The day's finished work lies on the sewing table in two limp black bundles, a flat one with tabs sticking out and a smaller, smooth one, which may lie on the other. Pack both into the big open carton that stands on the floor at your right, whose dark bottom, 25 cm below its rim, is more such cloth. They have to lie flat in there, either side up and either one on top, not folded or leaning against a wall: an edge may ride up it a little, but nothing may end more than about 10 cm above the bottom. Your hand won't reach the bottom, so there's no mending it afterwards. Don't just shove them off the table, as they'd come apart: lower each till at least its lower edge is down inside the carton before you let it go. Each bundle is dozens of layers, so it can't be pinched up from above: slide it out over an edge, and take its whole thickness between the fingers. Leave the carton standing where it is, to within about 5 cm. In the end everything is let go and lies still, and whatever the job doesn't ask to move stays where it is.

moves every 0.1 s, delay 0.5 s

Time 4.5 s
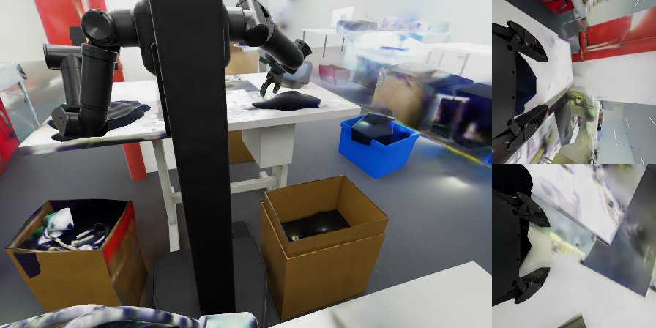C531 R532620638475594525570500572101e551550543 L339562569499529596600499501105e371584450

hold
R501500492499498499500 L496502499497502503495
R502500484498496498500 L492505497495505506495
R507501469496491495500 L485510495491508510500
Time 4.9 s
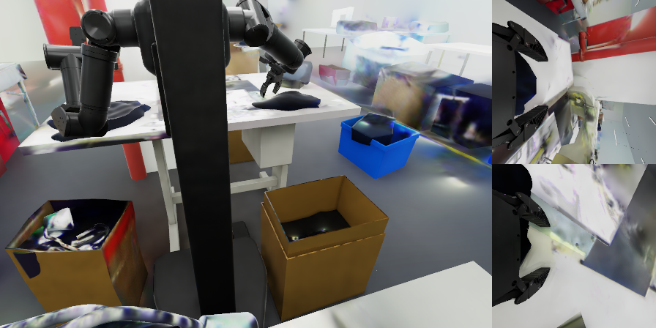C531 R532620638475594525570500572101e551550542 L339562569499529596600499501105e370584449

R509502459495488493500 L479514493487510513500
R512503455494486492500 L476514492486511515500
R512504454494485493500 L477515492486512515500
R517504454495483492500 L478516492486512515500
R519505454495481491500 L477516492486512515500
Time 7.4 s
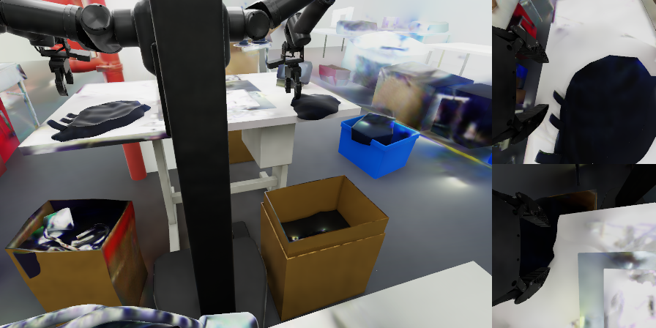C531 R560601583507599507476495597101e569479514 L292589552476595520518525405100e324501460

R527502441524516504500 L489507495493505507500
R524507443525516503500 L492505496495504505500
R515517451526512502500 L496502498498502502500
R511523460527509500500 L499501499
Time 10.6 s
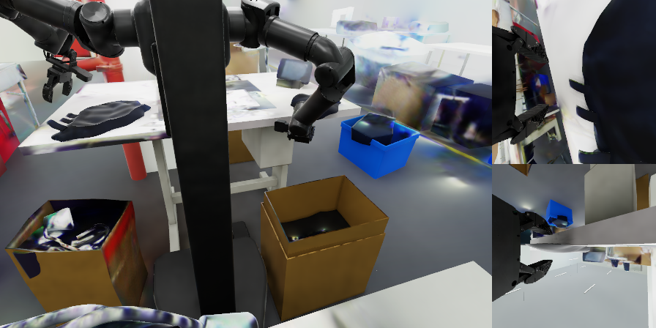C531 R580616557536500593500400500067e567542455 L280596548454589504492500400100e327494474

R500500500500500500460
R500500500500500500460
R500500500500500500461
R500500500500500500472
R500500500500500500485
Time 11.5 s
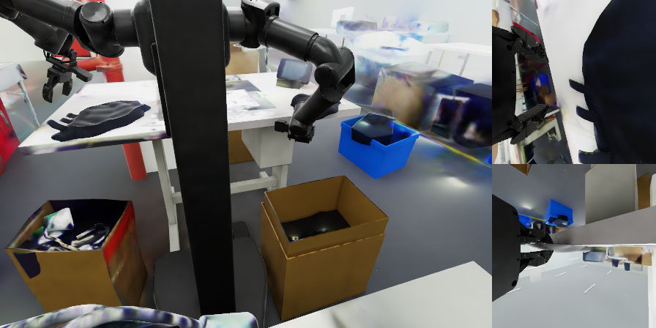C531 R580615557536499593500400499009e567542455 L280596548454589504492500400100e327494474

hold
hold
hold
R500493497495499502493
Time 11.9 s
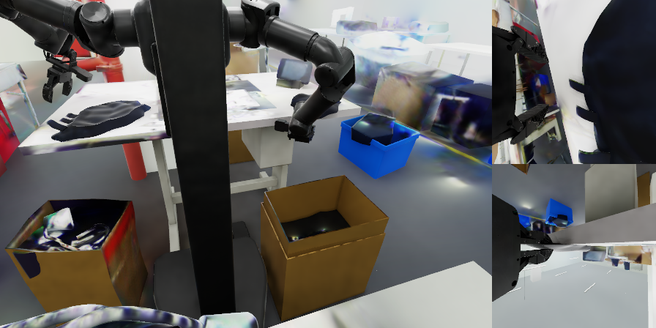C531 R580615557536499593500400500008e568539455 L280596548454589504492500400100e327494474

R499486496490499505493
R498468492485498506493
R497452489483497506493
R496433487483495505493e492394484
R496424486482494505493e471381485
R498416481481492504493
R498412478481490503493
R501414472481488501494
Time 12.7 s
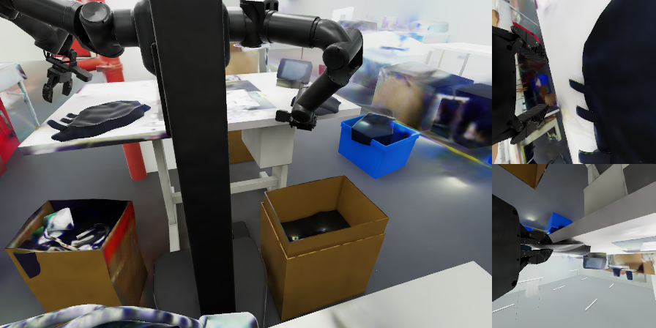C531 R580607554534523591509403522008e568518452 L280596548454589504492500400100e327494474

R503418469481486500494e417412548
R508428461481486499494e439433568
R511438455479485499494
R515456452480486498494
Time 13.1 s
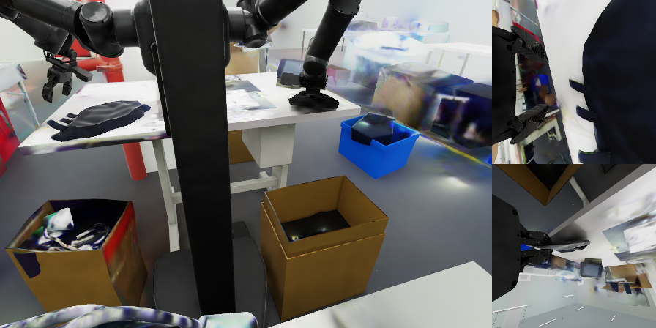C531 R578578544522552582518415549008e552475450 L280596548454589504492500400100e327494474

R517469453482486498494e500492526
R516486457484487498494e512499517
R517498462484487498494
R515513474485486498494
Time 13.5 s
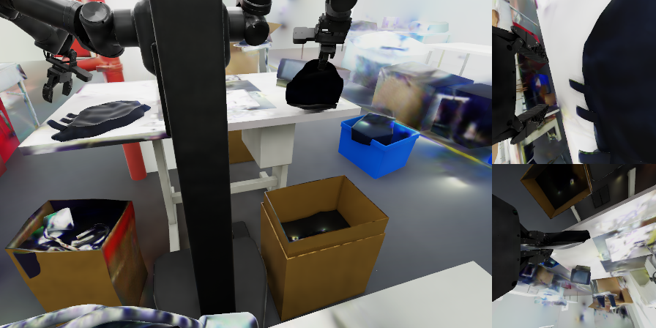C531 R578551528504574568508432573008e528447464 L280596548454589504492500400100e327494474

R514523485486486498494
R509537501487485498494
R507546513488483497494
R501556524489480497494
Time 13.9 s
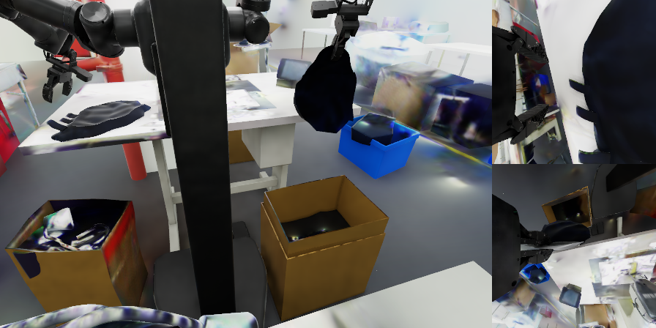C531 R584545508495589545491455589007e529444475 L280596548454589504492500400100e327494474

R497562529490478497494e533514534
R494568529491473497494e537520531
R494571524492470496494
R494572515495468497494
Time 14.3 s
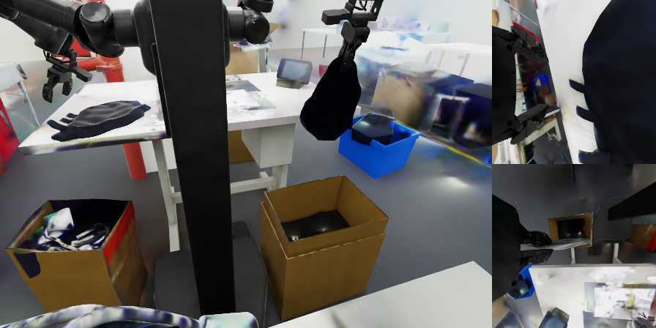C531 R590559505493597524471475592007e539447481 L280596548454589504492500400100e327494474

R494572507497467498494
R495567496498470499494
R496560490498472499494
R497543488498479499494
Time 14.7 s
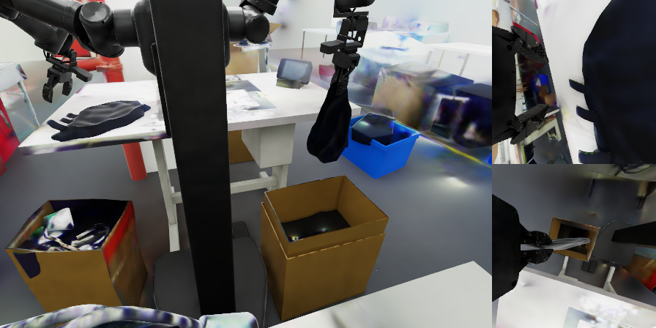C531 R592586514495600507438492578007e553455491 L280596548454589504492500400100e327494474

R496529491499485500494e511518513
R499513496500493500494e504508509
R497504497
R497500500
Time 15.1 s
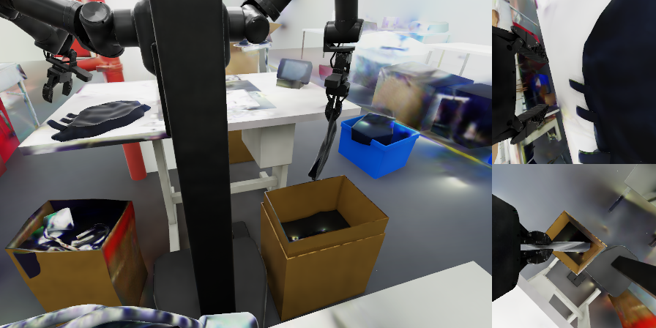C531 R593613513499600500410499544007e567468497 L280596548454589504492500400100e327494474

R497500502
R497500502
R497500502
R498500501
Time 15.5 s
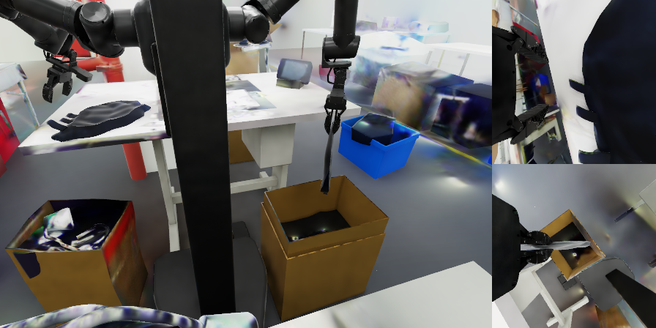C531 R593621510500600499405501532007e571474500 L280596548454589504492500400100e327494474

hold
hold
hold
hold
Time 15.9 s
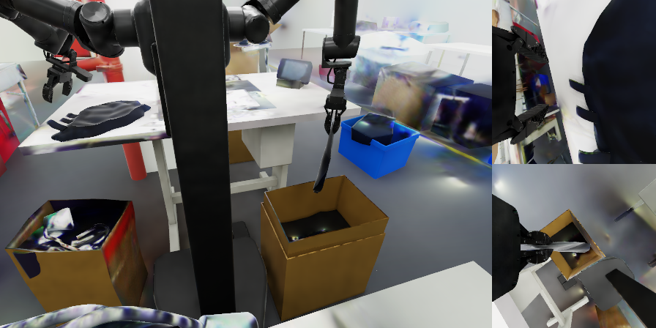C531 R592621510500600500405500532007e571474500 L280596548454589504492500400100e327494474

hold
hold
hold
hold
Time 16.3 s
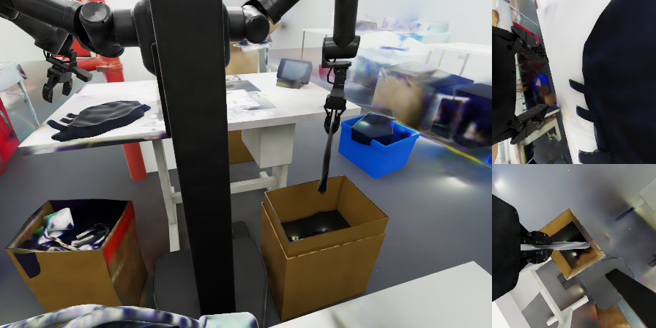C531 R592621510500600500405500532007e571474501 L280596548454589504492500400100e327494474

hold
hold
hold
hold
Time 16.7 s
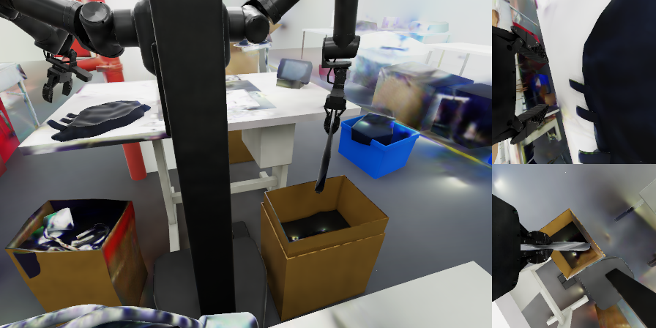C531 R592621510499600500405500532007e571474501 L280596548454589504492500400100e327494474

R496510498501495500494 L499510502500498501485
R492519496501490500494 L498519503500497501485
R483536492502483500494 L501534503499495500487
R479548491503478500494 L503542504499494500494
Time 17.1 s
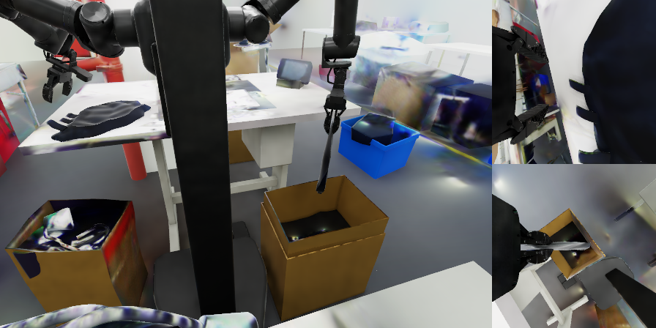C531 R592621510499600500405500532007e571475501 L280596548454589504492500400100e327494474

R473553488503478502494 L512542501499495498500
R475552487502479501494 L519537497499495497500
R476550488502482500494e510551519 L526525493500496495500
R475549488501484500494e506553518 L534516490500498493500
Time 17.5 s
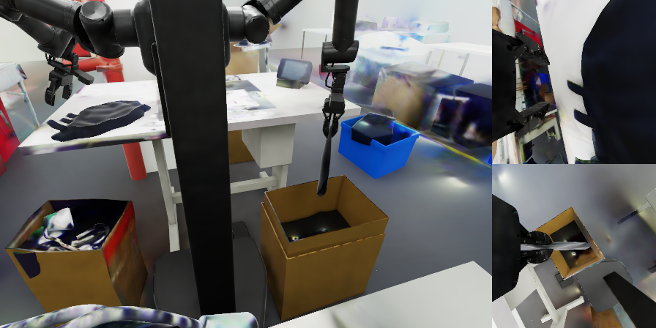C531 R590628509501600501401501517007e574481502 L279602549453588502497501400086e328497479

R475547486500488501494 L537508485500497492500
R475546488501491501494 L538503482500496492500
R474544491501493501494 L538503479500495491500
R473542489500495501494 L538504476501494490500
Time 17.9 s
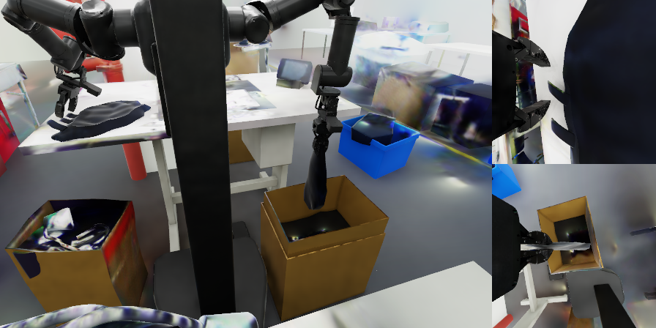C531 R579649506498600506401499486007e579499507 L285616548456590499504500400085e328503484

R473541490 L535503476501493491500
R472541490 L535503476500493491500
R471540491499500501494 L531503480500494492500
R472540491 L526503484500495494500
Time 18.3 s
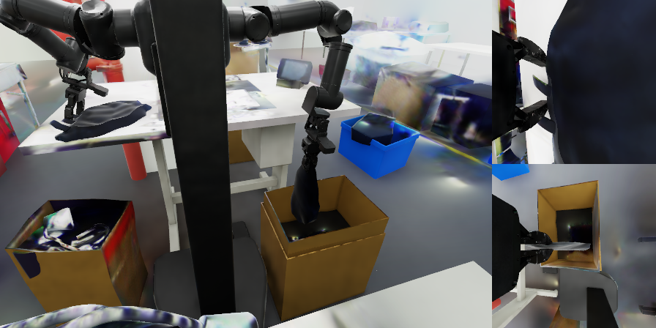C531 R569668501496600506404498471007e580520511 L299618542466594497510501401085e326503478

R477533493 L519503488500496495500
R481527495 L516502490500498496500
R488519498e493518492 L510502493
R492513499e495512492 L507502496
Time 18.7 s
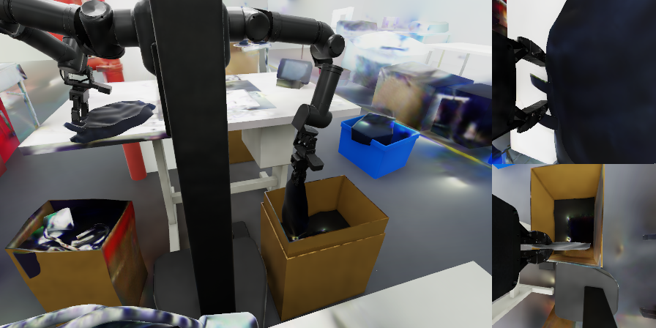C531 R557684497495600506405497469007e576537512 L310618534477597496521501402086e324504469

R498506499 L504502497
R500502499 L504502497
L504502497
L504502497
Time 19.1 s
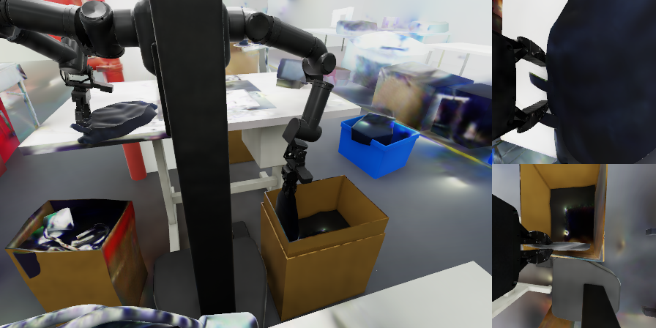C531 R549696495494600505405496468007e571549511 L315619531481598497525502403086e324506465

L504502498
L504502498
L504502498
L504502497
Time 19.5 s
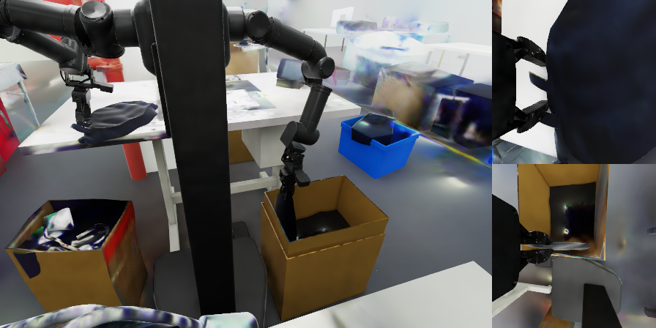C531 R548697494495600505405497469007e571552509 L315619531481598497525502403086e324506465

R505505502501500499494 L504502497
R509510503501500497494 L504502498
R518516506502500494494 L504502498
R524520508502500493494 L504502498
R531518510502500496494 L504502498
R533514511 L504502498
R535512513 L504502498
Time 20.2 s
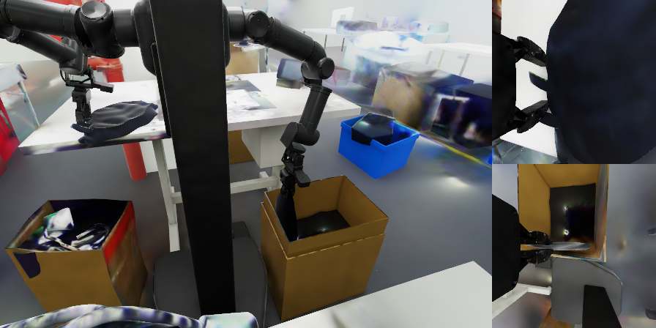C531 R550699495497600506405499469007e570553509 L315619531481598497525502403086e324506465

R534512513500500501494 L504502498
R535512512499500502494 L504502498
R537512512499500502494 L504502497
R531510510 L504502497
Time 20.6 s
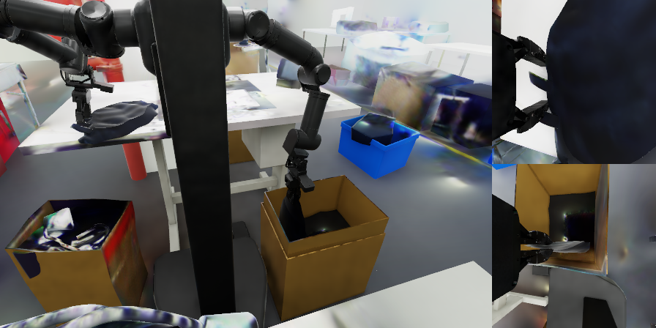C531 R561706498502600508405505469007e567558507 L315619531481598497525501403086e324506465

R526508508500499500494 L504502498
R516506504 L503502498
R512504503500500501494 L503502498
R506502500 L503502498
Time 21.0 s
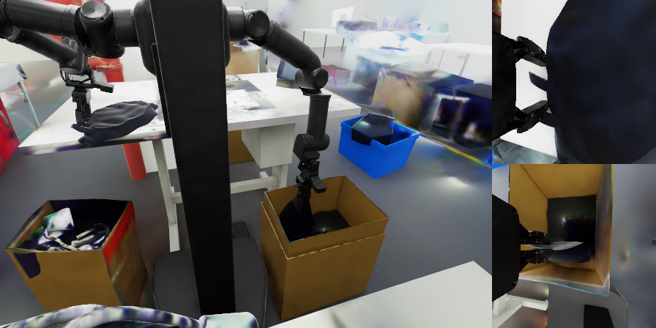C531 R574711503499600507405501469007e564562506 L315619531481598497525501403086e324506465

R503501499 L503502498
L503502498
R498501499 L503502498
R498500499 L503502498
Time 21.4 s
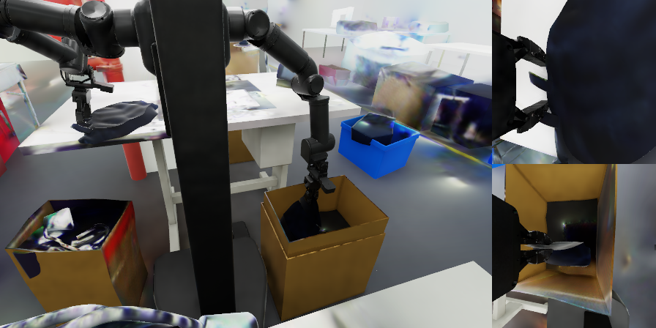C531 R581713505497600507405500469007e561566504 L315619531481598497525501403086e324506465

R498500499 L503502498
L503502498
L503502498
L503502498
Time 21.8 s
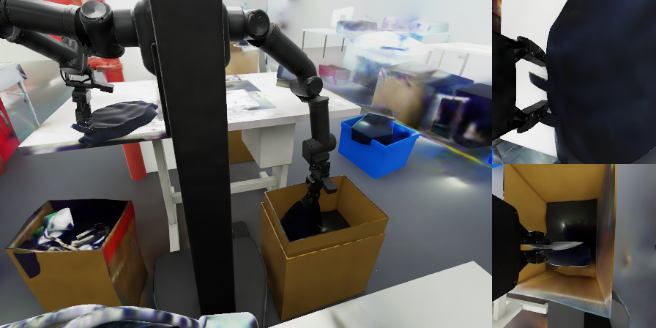C531 R582714506498600507405500469007e560567503 L315619531481598497525501403086e324506465

R505494502499500500540 L509502496499499498500
R510489503499500500540 L515502495499499497500
R519476508500500501540 L526502493500498495500
R522466509500500502540 L533502491501496493500
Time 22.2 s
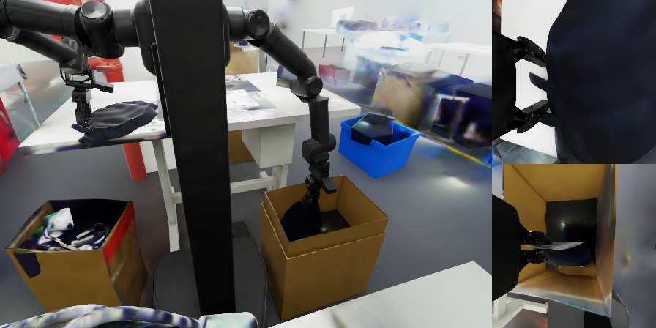C531 R582714505497600507405500469007e561567503 L315619531481598497525501403086e324506465

R500500500500500500540 L500500500500500500500
R500500500500500500540 L500500500500500500500
R493498497499500502538 L495501502
R514491504500500498525 L496501501
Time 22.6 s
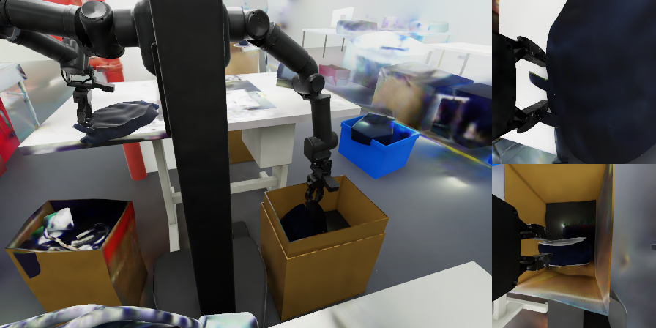C531 R585709506496600506405498469043e563564504 L318619530483598496526500403086e324506464

R501500502500500500514 L496500501
R498501501501500500505
R500500502
hold
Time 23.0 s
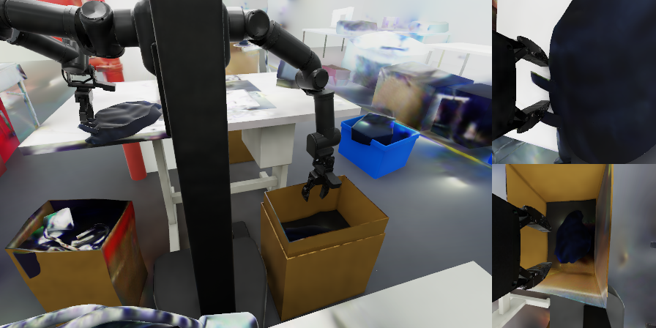C531 R588705506495600505405497469091e566560505 L320619529485599496529501404086e323507463

hold
hold
hold
R499488500499500503500 L498497512499502502500
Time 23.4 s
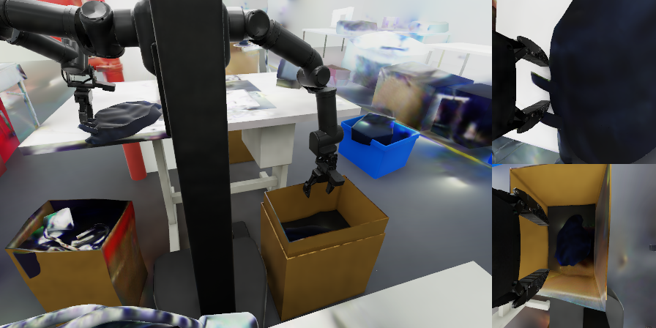C531 R588705506496600506405497469105e567558506 L320619529485599496529501404086e324507464

R496476499498500507500 L497494523498504504500
R489457498496500514500 L504495517500503502500
R479444496494501520500 L512499502501500498500
R469444494493503523500 L523502492501498495500
R460451492493504525500 L530501492501497493500
R449460490492505527500 L537501492502495492500
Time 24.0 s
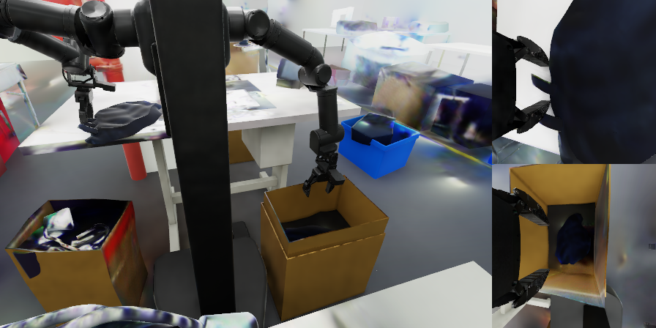C531 R587701506491600504405493469105e570553507 L318618533482598495526500404086e324506466

R447465490491505527500 L536500493502494492500
R443467491492505526500 L537500493502493492500
R442468495493504525500 L536500493502491493500
R439468497494503524500 L531500495502491495500
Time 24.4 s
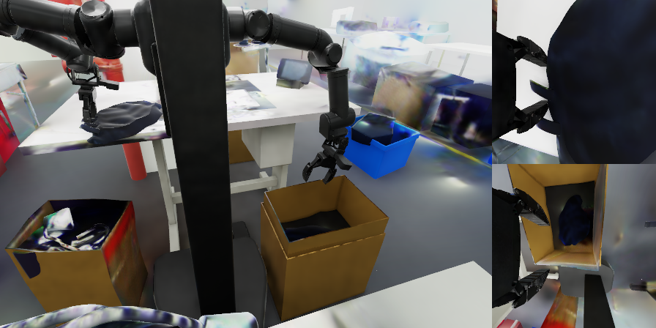C531 R574679502459591495412459474105e576540510 L325618532486599496529501404086e324506468

R438469500496502522500 L526500497502492497500
R437469502497501520500 L519499499501495498500
R437468503497501519500 L515499499500498498500
R437468505498501517500 L505489500
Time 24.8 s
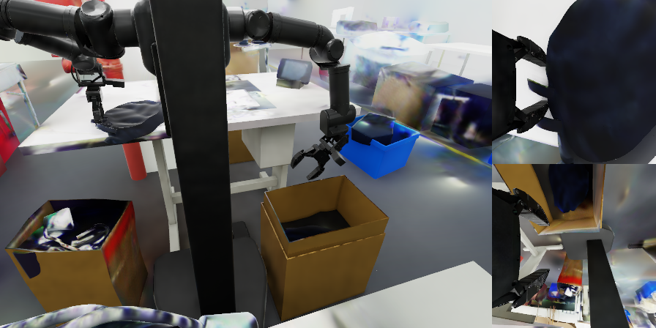C531 R552664497428568488433427487105e577537510 L338618530495600499540501408086e324508466

R437469504498501515500 L500480499
R437469504499501514500 L492463499
R437469504499502513500e500502496 L487452497
R436470503499502511500e500503495 L481449498501499501500
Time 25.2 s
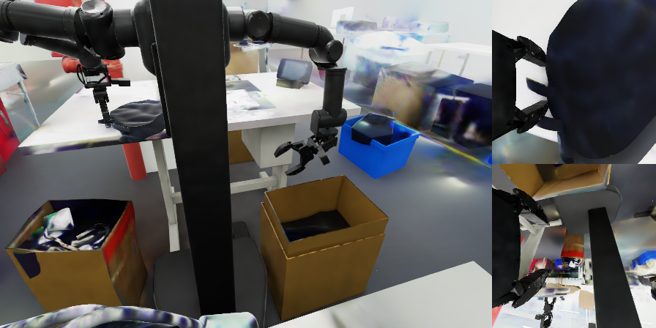C531 R528651497411544487456410493105e576537511 L345619528498600500548501412086e323509466

R436470500499503510500 L477452496
R436470498499503509500 L469458493500500502500
R435471499499504508500 L465464491500500503500
R434471499500504508500 L466472492500499503500
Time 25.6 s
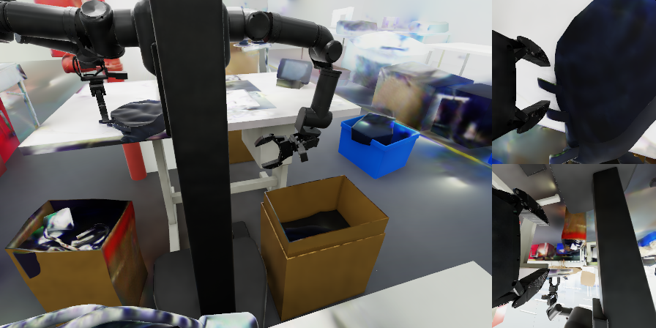C531 R503640498404526487474404496105e576538512 L342606527499600498548499412086e324512458

R434471499500504508500 L470477494500499503500e503505489
R434475497500503507500 L479485495e501496494
R433478495500504507500 L485490495499499501500
R432482493500504506500 L494495497
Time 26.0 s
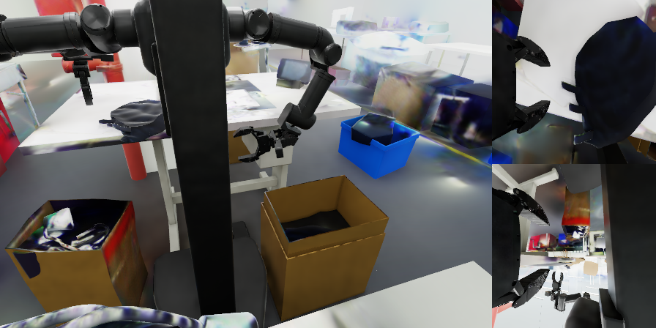C531 R478629497402516491484401498105e575541511 L329589523494600497547500412086e325522445

R433486489499504506500 L498498500
R444489489499503505500e477537479
R455493490500503504500e479530479
R470496495500503502500
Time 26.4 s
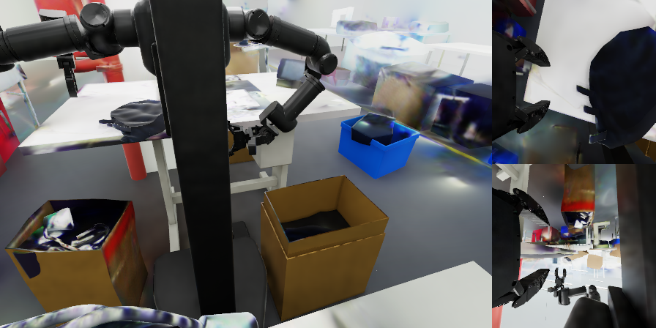C531 R452620496400508497492400499105e571551508 L320582521491600496548500412086e326526441

R479497497 Le499492499
R490499498 Le499492499
R496500499
hold
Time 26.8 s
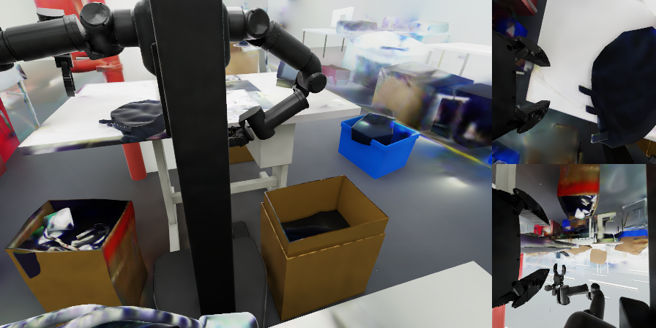C531 R429616492400501501499400499105e563564503 L319581521491600496548500413086e326525440

hold
hold
hold
hold
